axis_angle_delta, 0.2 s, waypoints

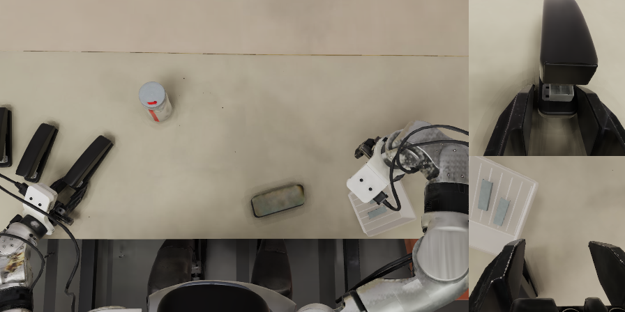R 269 -276 105, -5 5 -100, 69 73 0, 52. L 225 290 12, 76 -45 -47, -50 -87 2, 29. Camera 153 -2 855, 16 -3 -99, 3 -100 3

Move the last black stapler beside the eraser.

right position: -0.2 -2.9 -0.3; rotation: -0.62 -0.43 0.66 4.6; gripper: 5.2
left position: 0.1 1.6 0.8; rotation: 0.01 -0.63 0.77 3.2; gripper: 0.0
